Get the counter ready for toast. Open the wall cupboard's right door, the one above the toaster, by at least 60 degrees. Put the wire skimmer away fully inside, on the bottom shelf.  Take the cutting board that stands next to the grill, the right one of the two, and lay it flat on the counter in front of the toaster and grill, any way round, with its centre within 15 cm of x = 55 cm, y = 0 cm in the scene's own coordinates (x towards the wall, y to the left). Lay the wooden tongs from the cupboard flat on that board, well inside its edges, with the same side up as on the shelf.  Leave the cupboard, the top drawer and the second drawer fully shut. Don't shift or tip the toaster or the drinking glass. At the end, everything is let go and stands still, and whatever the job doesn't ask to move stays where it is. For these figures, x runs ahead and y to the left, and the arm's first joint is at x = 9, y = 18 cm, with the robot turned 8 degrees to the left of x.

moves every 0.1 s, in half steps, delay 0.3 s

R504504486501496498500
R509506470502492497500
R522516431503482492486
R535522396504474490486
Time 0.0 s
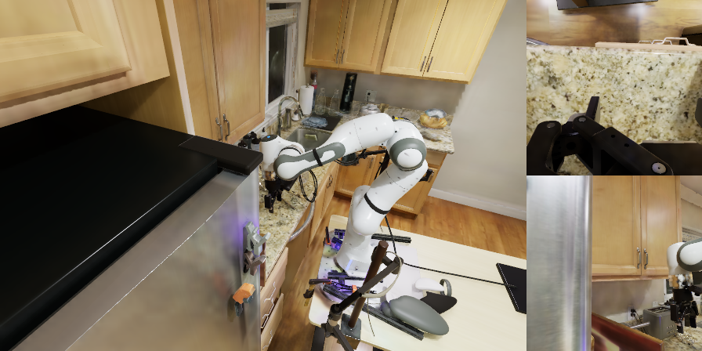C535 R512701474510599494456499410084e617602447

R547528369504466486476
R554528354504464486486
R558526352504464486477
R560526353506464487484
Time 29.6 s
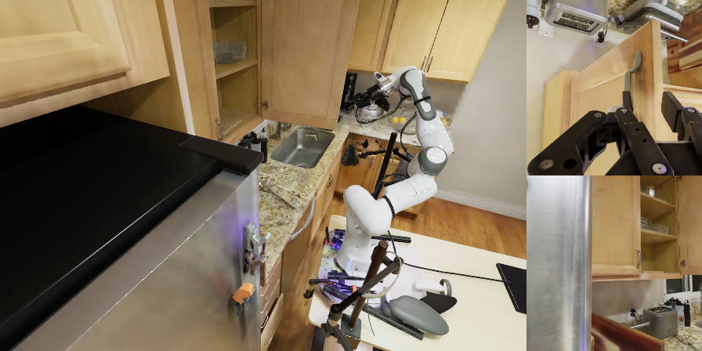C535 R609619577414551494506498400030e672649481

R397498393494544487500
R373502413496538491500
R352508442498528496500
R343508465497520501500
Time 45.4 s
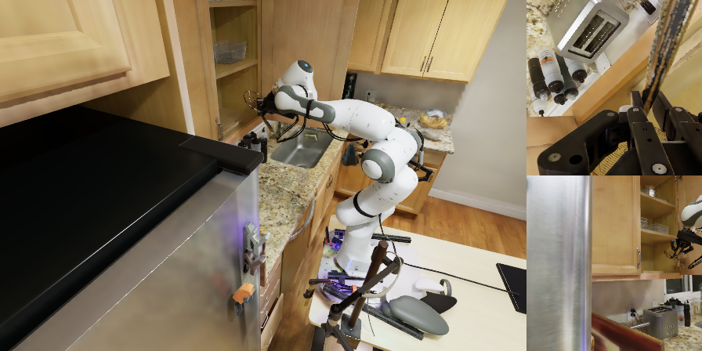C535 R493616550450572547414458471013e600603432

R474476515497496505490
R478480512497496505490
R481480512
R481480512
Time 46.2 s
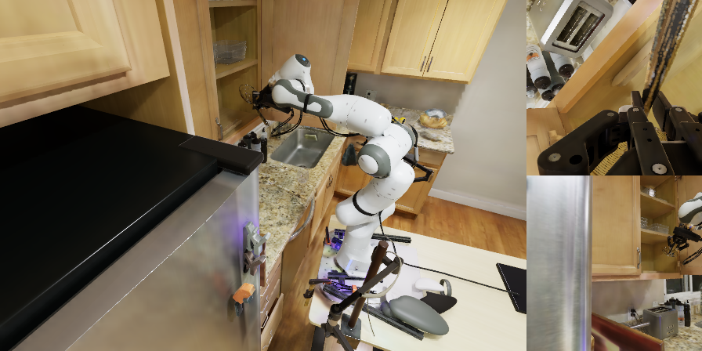C535 R487610553446570546416454471013e598602437

R500500496
R503502495
R505502496
R505502496
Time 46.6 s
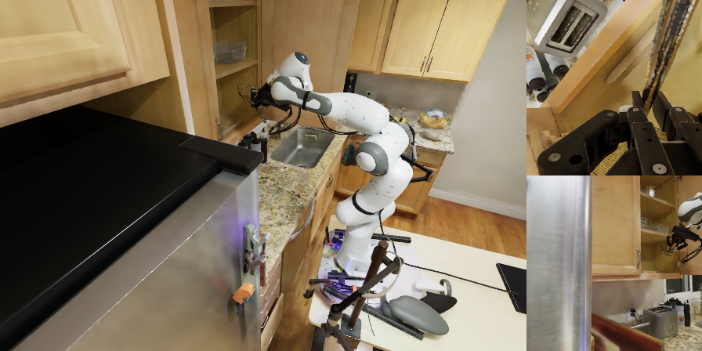C535 R486609554444570545417452472013e597602439

R505502496
R504502498
R504502498
R504502498
R504502498
R506504499
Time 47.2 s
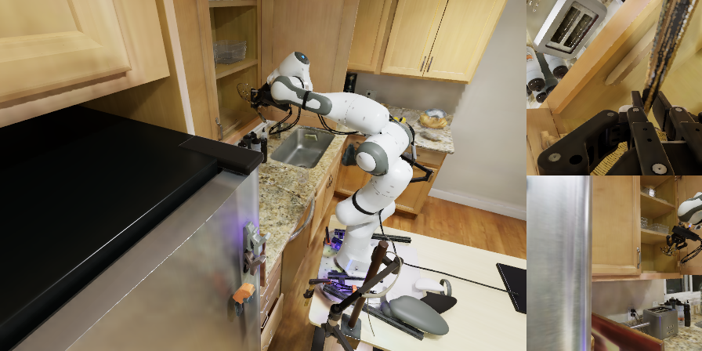C535 R485609553444570544417452471013e597602439

R506504499
R504504500
hold
hold
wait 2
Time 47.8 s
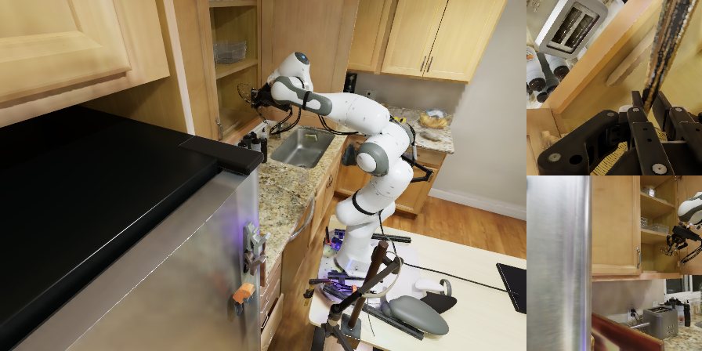C535 R486609553445570545417453471013e597602439

hold
R495500504
R491502506502502501490
R479508515501506503490
R466514524498508506490
R448522538497514508490
R434528548496518510490
R424530556495520511490
R417528561494520513490
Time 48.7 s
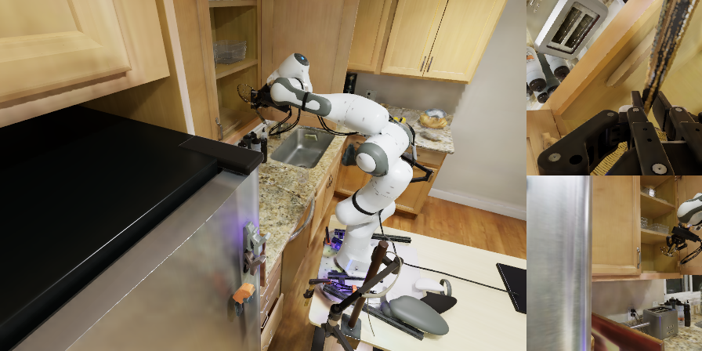C535 R485610554445570545417452472013e597602439

R414522562493520515490
R410518564493520515490
R410516564493520515490
R408514563494518517490
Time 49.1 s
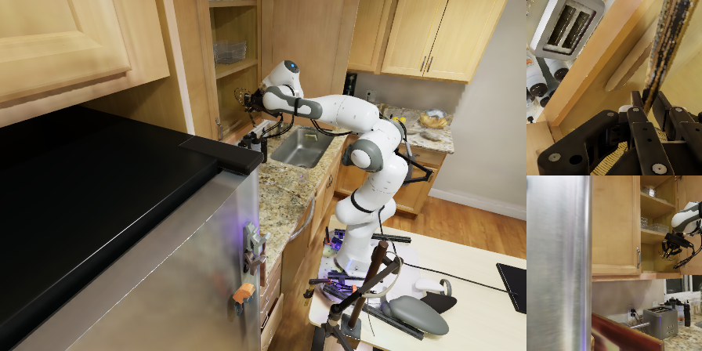C535 R477617559446569548416449481013e593602446

R408514563494518517490
R407514562493518519490
R406514563493518519490
R404514562492518521490
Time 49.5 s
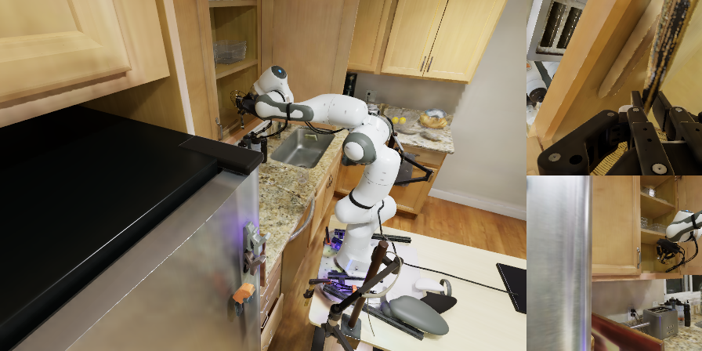C535 R467622567448568552417445490013e589602457

R401516560492516521490
R398520556492516521490
R397524555490516520490
R400526557491518518490
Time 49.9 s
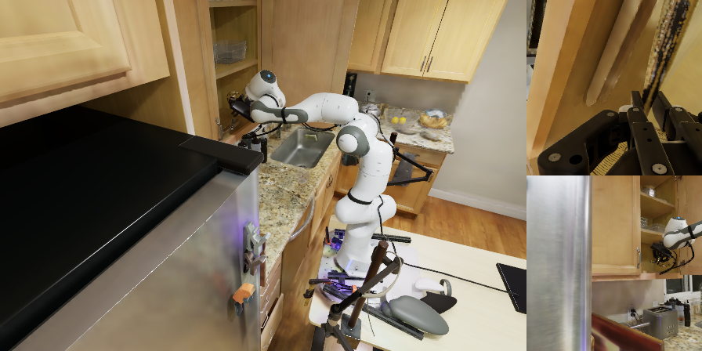C535 R458626575450567555419441499013e585605471

R406528555493520515490
R413530552496520510490
R428530542501522503490
R442530532507522497490
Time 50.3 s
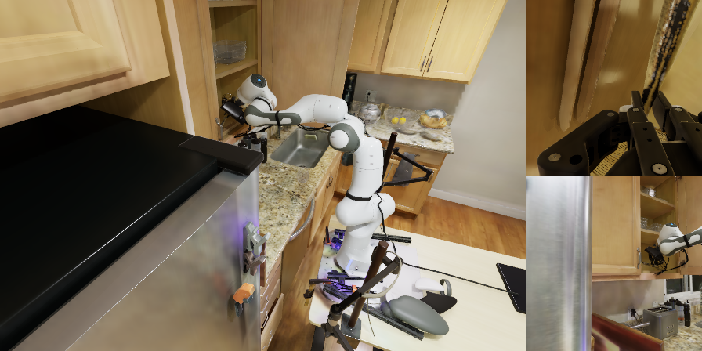C535 R447630582449565557424435506013e579611483

R453526522509520494490
R462522516509518494490
R469514511508514495490
R474510512507512497490
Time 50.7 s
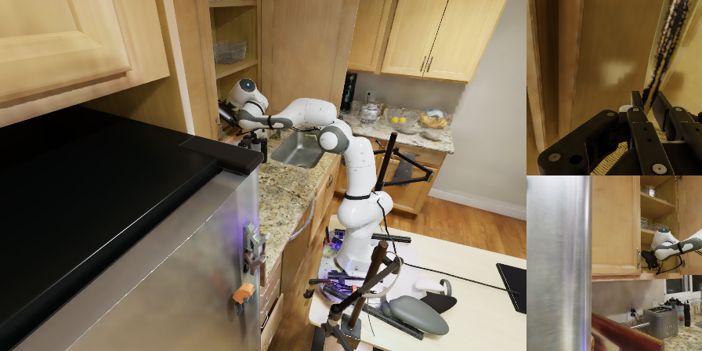C535 R440635587455564561425435512013e571617490

R479506511506510499490
R481504507504508500490
R482502505503506502490
R483502504503506502490
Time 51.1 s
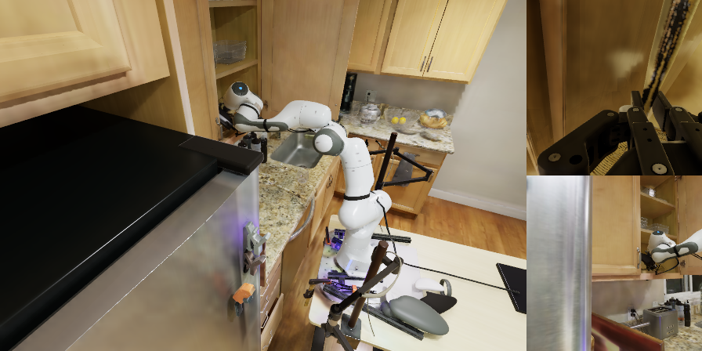C535 R438637588460564565423438514013e567620491

R482504503503506502490
R483506501
R486506500
R493502503
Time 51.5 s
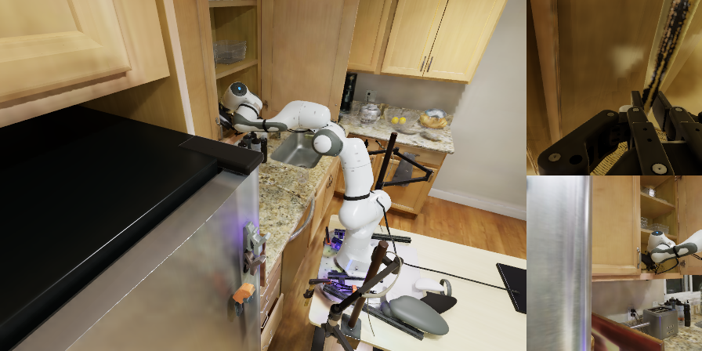C535 R437637589461564567423437515013e566621491

hold
R503496502
R504498500
R504500498
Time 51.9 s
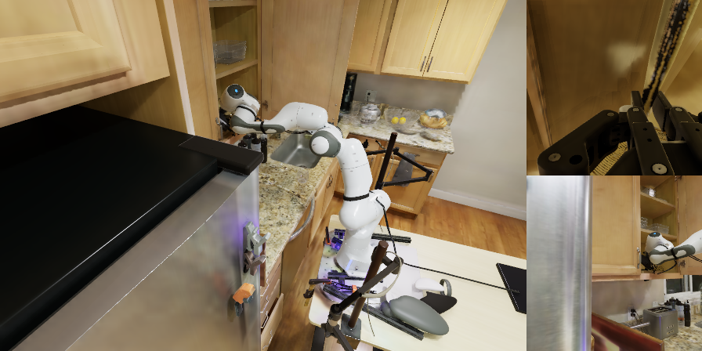C535 R435638589462563568424437515013e564622491

R502500497
R502502497
R502502497
R502502497
R502502497
R502502497
R502502497498500499519
R502502497498500499519
R502500497500500500519
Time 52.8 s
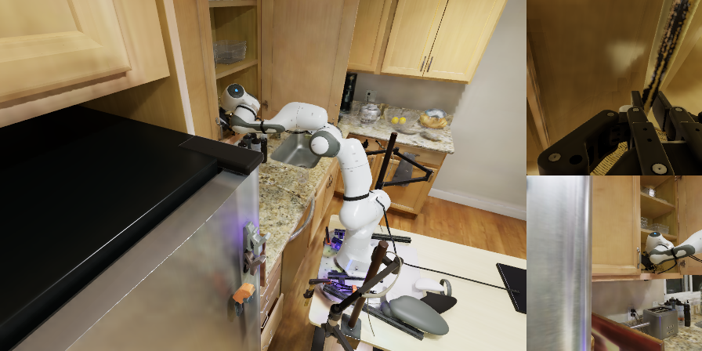C535 R435637589462563568424437516013e563623492

R502500497500500500511
R502500497
R502502497
R502504497
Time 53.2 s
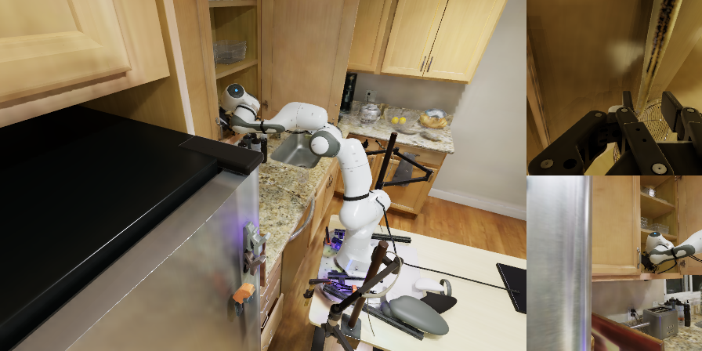C535 R435637589462563568424437516031e563622491

R501504498
hold
hold
hold
